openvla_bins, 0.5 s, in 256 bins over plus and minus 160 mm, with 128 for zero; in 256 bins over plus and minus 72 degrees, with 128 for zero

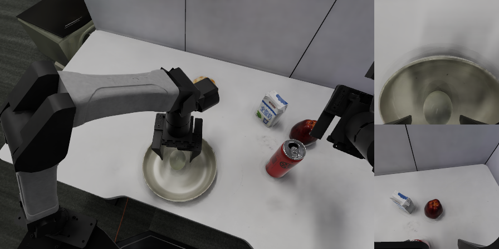R 304 21 481, 33 -27 90, 89 40 -21, 74. L -29 92 652, -4 50 86, 100 8 0, 74. Camera 669, 0 -48 -88

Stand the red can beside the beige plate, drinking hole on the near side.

91 146 140 128 141 150 255 39 71 110 146 140 136 255
